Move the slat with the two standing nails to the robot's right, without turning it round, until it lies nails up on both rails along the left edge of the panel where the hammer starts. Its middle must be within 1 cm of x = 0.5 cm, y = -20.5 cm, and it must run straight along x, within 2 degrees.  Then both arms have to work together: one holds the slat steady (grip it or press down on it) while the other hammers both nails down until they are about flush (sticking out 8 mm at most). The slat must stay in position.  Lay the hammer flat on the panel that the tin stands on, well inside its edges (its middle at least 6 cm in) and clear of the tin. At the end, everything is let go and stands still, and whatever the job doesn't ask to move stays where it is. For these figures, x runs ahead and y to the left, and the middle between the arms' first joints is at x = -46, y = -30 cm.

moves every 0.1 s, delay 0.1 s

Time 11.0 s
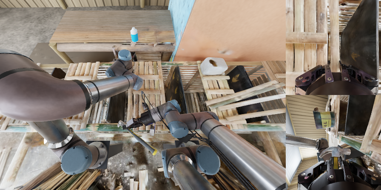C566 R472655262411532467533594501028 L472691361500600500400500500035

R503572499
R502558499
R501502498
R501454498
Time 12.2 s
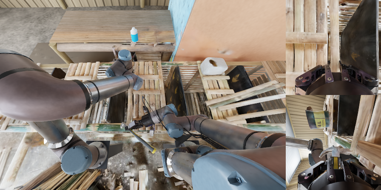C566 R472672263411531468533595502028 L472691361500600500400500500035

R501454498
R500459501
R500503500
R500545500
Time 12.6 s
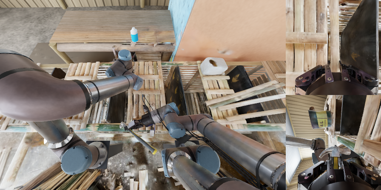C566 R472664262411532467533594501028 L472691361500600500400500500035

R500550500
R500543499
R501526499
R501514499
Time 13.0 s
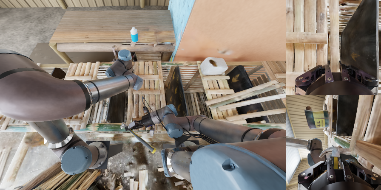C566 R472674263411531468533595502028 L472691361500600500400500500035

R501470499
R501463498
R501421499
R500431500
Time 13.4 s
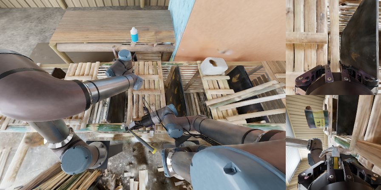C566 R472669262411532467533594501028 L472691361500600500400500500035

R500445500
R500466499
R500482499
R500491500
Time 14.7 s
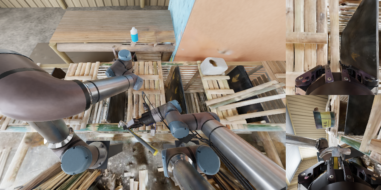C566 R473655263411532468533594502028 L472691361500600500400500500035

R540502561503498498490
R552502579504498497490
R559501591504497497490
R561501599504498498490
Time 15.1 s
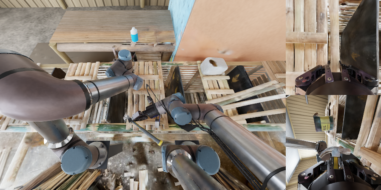C566 R482656278412535467535594505028 L472691361500600500400500500035

R560501604503498498490
R555501609502499500490
R549501613
R542501616501501502490
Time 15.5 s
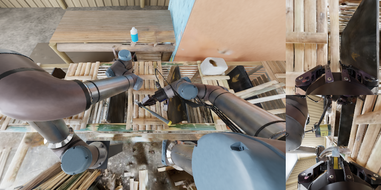C566 R496656304413537467536593508028 L472691361500600500400500500035

R536501618500502503490
R528501620499503503490
R523501621499503504490
R513500622499504504490
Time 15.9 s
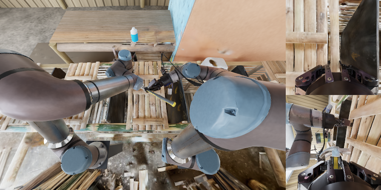C566 R504656332412535469534594507028 L472691361500600500400500500035

R505500623498504504490
R492499622498504505490
R482499620498504505490
R468499617498504505490
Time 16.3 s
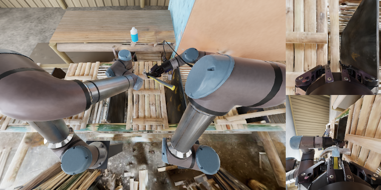C566 R505656362409531471531595505028 L472691361500600500400500500035

R457498613498504505490
R441498604497504505490
R428498596497503506490
R424498581497503505490
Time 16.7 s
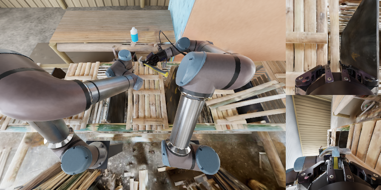C566 R495655389407527474527596503028 L472691361500600500400500500035

R423498569497502505490
R436498551497502504490
R449498538498501503490
R466499523
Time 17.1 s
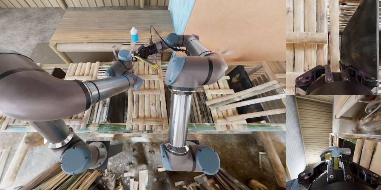C566 R478655405406523475523597500028 L472691361500600500400500500035

R480499513
R489499507
R495499503
R498499501
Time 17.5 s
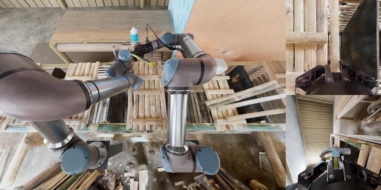C566 R473655409406522475522597500028 L472691361500600500400500500035

R499500500
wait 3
R499499499
R499499498
R499538498
R499577498
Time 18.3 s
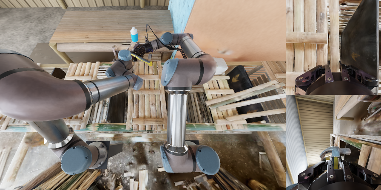C566 R472655408406521475522597499028 L472691361500600500400500500035

R499574499
R500561499
R500503499
R501455498
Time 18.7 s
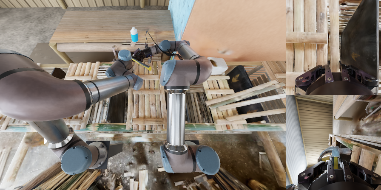C566 R472670409405521475522598500028 L472691361500600500400500500035

R501449497
R501451499
R501502500
R501556500
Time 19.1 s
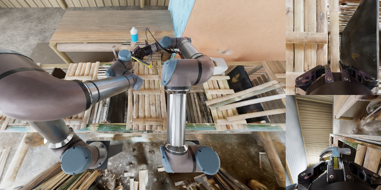C566 R472660408406521475522597499028 L472691361500600500400500500035

R501561500
R501556499
R501505499
R501461499
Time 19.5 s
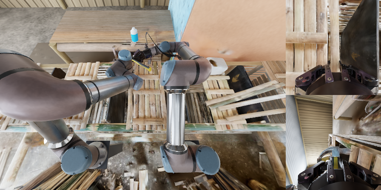C566 R472671409405521475522598500028 L472691361500600500400500500035

R501457498
R501458499
R501499501
R501545500
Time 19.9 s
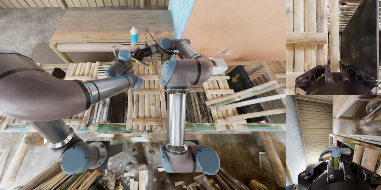C566 R472664408406521475522597499028 L472691361500600500400500500035

R501550500
R501546499
R501529499
R501517499
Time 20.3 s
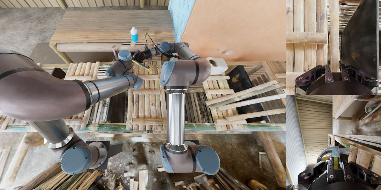C566 R472673408405521475522598500028 L472691361500600500400500500035

R501470498
R502423498
R502423498
R501429501
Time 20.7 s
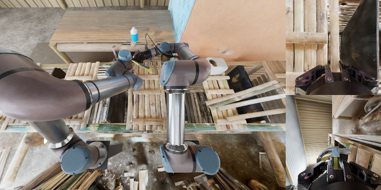C566 R472666408406521475522597498028 L472691361500600500400500500035

R501455500
R501477500
R501487500
R501492500
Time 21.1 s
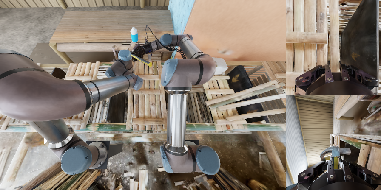C566 R472656408406521475522597499028 L472691361500600500400500500035

R501495500
R501498500
hold
hold
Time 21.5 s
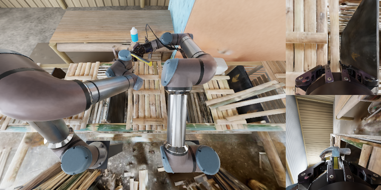C566 R472654408406521475522597499028 L472691361500600500400500500035

R500502500
R500502500
R500502500 L499500499500501500514
L499499499500501500506
L498497499500501500506
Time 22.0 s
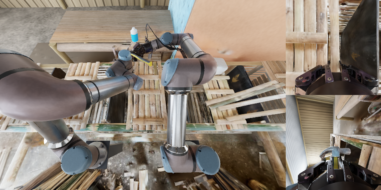C566 R472654408406522475522597500028 L472691361500600500400500500035

L498495499500501500506
L498490500500500500506
L501484501
R493502499502497497490 L498471498
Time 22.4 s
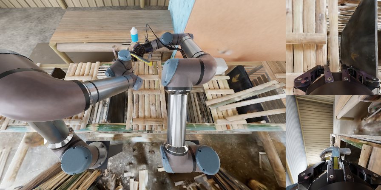C566 R472654408406522475522597499028 L472690361500600499400500501041

R486502497504494494490 L497458496
R466503493511485485490 L490434487501500500500
R447504489518478478490 L483413479502500500500
R431505486526475470490 L471400469504500500500
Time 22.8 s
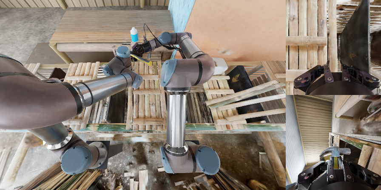C566 R467655407410530469529595506028 L470679359500600499400500501041

R419506485532474464490 L461393460506500500500
R411507485538478461490 L452393452508500500500
R407506486543483461490 L446395447509500500500
R405505488548491464490 L442397444510500500500
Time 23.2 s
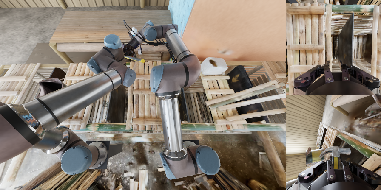C566 R448658403432563464551577539028 L461654350500600505400500501041

R404503489551497468490 L440399442510500500500
R405496490553504475490 L436402440510500500500
R407496489553509482490 L433406438510500500500
R409494489552514490490 L428410436510500500500
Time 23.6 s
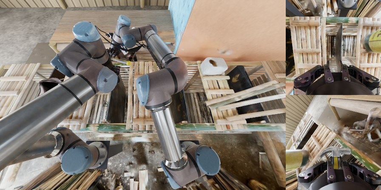C566 R426661400454588494566539565028 L446629336500599513400500501041

R411493488551518497490 L425413435510500500500
R408494486549520504490 L425417436509500500500
R404496484546522509490 L426420438509500500500
R399504479535517510490 L438434448508500500500
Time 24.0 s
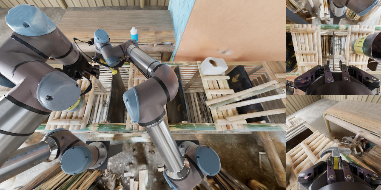C566 R404661398459583538576508565028 L429609321500598520400500501041

R396518474524512508490 L450447457507500500500
R397525472514507506490 L467464471505500500500
R398529472508504504490 L480478482
R414537477504502502490 L489487491
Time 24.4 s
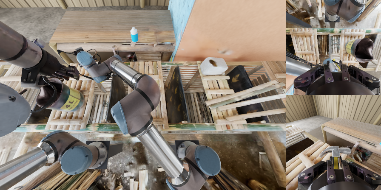C566 R379666393459571557582501558028 L417597311500597525400500501041

R430544481 L495493495
R451544487 L497496498
R468543491 L499497499
R480539495 L499498500
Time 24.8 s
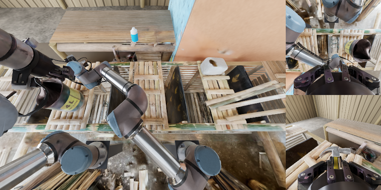C566 R363676389459570558582500557028 L416596310500597526400500501041

R488535497
R493531498
R495528498
R496521499
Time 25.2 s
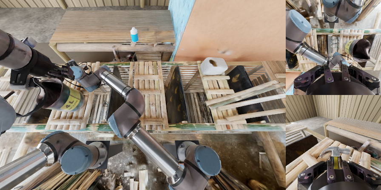C566 R361685389459571558582500557028 L416596310500597526400500501041

R497516499
R498511499
R498506499
R499503499
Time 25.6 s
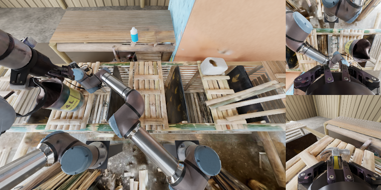C566 R360689389459570558582500557028 L416595310500596526400500501041

R499502498
R499502498
R499502498
R499502498
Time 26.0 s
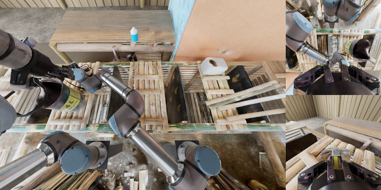C566 R360689389459570559582501557028 L416596310500597526400500501041

R499502498
R499502498500500500514
R499502498500500500513
R499501498500500500513
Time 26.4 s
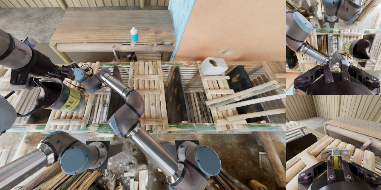C566 R360689389459570559582501557028 L416596310500597526400500501041

R499501498500500500513
R501493495500500500510
R504485494
R508472490
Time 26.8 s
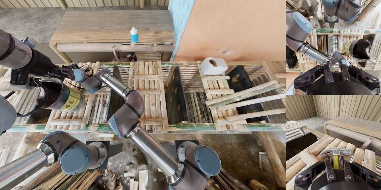C566 R360689388459570558582500557041 L416596310500597526400500501041

R511461487
R518447486
R524440485
R533429485
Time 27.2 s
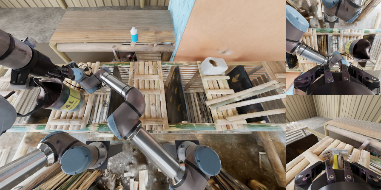C566 R363681385459570558582500557041 L416596310500597526400500501041

R540421486
R542422489
R541425490
R534439492
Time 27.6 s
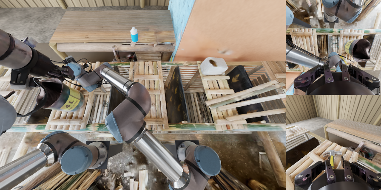C566 R372664382459570558582500557041 L416596310500597526400500501041

R527452494
R518467497
R511479499
R506486500
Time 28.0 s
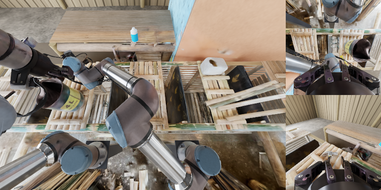C566 R378654380459570558582500557041 L416596310500597526400500501041

R503491501
R502493501
R501494501
R501496501
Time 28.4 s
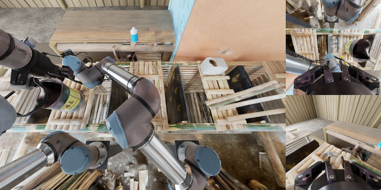C566 R378652380459570558582500557041 L416596310500597526400500501041

R500498501
hold
hold
hold
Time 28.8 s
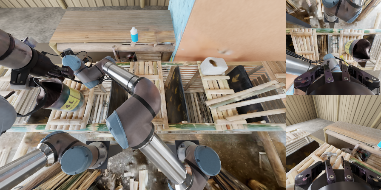C566 R379651380459570559582500557041 L416596310500597526400500501041

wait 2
R500502499
R500503499
R500503499
R500503499
R500503499
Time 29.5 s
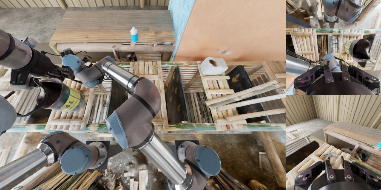C566 R379651380459570559582500557041 L416596310500597526400500501041

hold
hold
hold
hold
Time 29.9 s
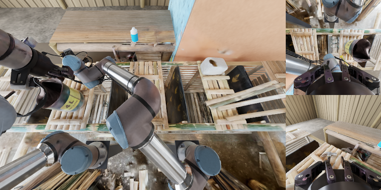C566 R379652380459570558582500557041 L416596310500597526400500501041

done
